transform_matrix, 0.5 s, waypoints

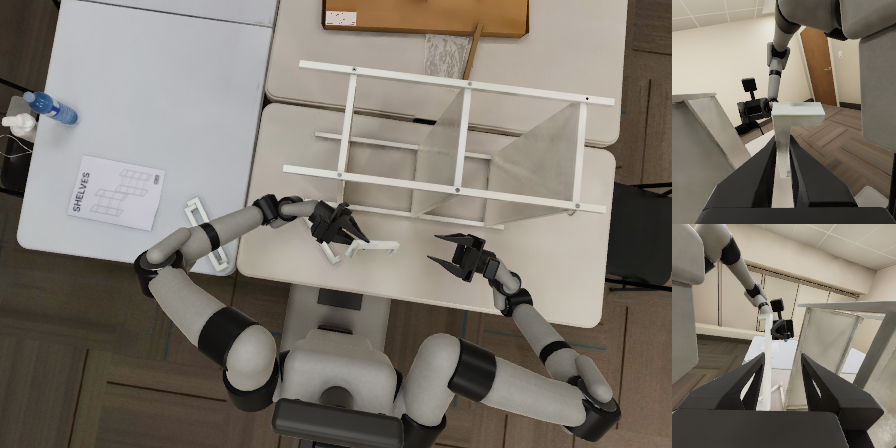R 284 -178 419, 12 97 19, 97 -16 19, 46. L 270 -15 407, -43 -90 8, -86 39 -32, 14. Camera 227 38 1309, 8 2 -100, 15 -99 0
right matrix: -0.213 0.970 0.120 0.284 -0.160 -0.156 0.975 -0.178 0.964 0.189 0.189 0.419; gripper: 0.046
left matrix: -0.259 -0.864 -0.432 0.270 0.212 0.385 -0.898 -0.015 0.942 -0.324 0.084 0.407; gripper: 0.014

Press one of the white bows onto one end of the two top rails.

right matrix: -0.213 0.970 0.112 0.284 -0.160 -0.148 0.976 -0.179 0.964 0.190 0.187 0.419
left matrix: -0.171 -0.943 -0.284 0.283 0.280 0.230 -0.932 -0.045 0.945 -0.239 0.224 0.452; gripper: 0.000
